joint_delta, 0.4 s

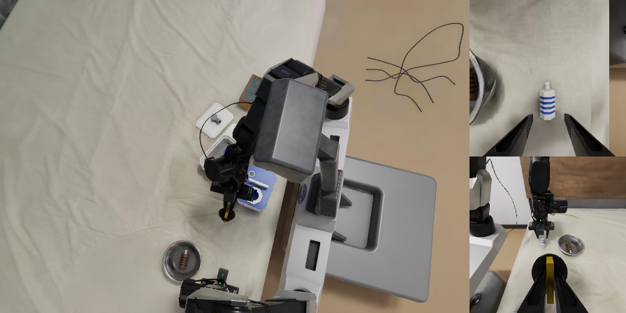R joints 59 120 -89 11 10 -34, 248 130 235, 0 71 -71, 100 0 0, 8. L joints 10 107 -27 -7 -3 98, 215 364 56, -1 -1 -100, -100 -2 1, 42. Camera 207 206 1051, 7 -28 -96, -97 -26 0

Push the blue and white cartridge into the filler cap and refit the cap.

R500500500500500500492 L503560508430504503500
